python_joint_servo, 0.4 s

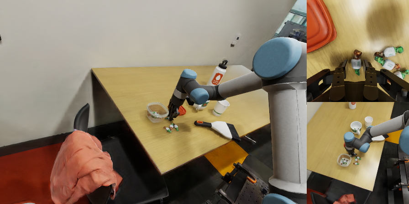R joints -206 -47 97 -140 -90 102, 635 -166 26, 0 0 -100, -78 62 0, 31. Camera 296 644 661, 42 -71 -56, -71 -64 29
arm.servo_j([-3.603, -0.822, 1.692, -2.442, -1.574, 1.784])
arm.gripper.move(0.031)

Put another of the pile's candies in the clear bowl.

arm.servo_j([-3.602, -0.818, 1.694, -2.447, -1.574, 1.788])
arm.gripper.move(0.000)
